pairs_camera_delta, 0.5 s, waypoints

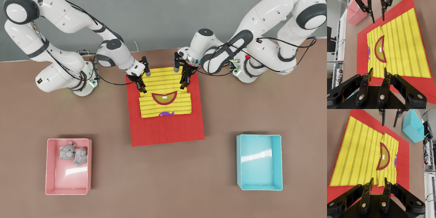R -112 -115 1366, 33 52 79, 21 77 -60, 36. L 107 -138 1349, -25 60 76, 0 -79 62, 36. Camera 1519, 0 -9 -100

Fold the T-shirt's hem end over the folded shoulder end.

R: position x=-11 y=-123 z=+35 rotation rx=+27.8 ry=-13.3 rz=+12.4 grip=-1 | L: position x=-9 y=-120 z=+54 rotation rx=+31.6 ry=+9.3 rz=-10.0 grip=+1
